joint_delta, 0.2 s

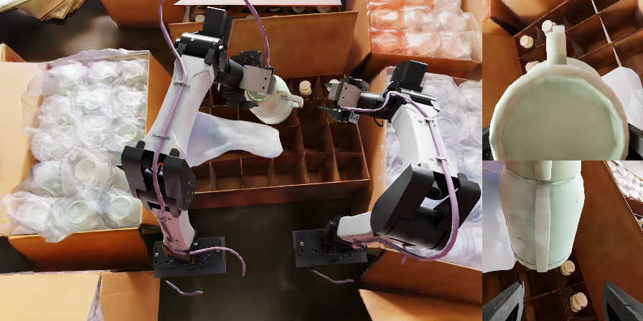R joints -22 89 66 -39 -57 -94, 369 -207 496, 55 69 -47, 80 -29 52, 56. L joints -18 110 110 -66 35 90, 390 -19 530, 14 -65 -75, -86 29 -42, 85. Camera -15 48 1099, 34 -2 -94, -7 -100 -1

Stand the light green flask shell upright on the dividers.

R502506494482511507499 L496489508509525500459
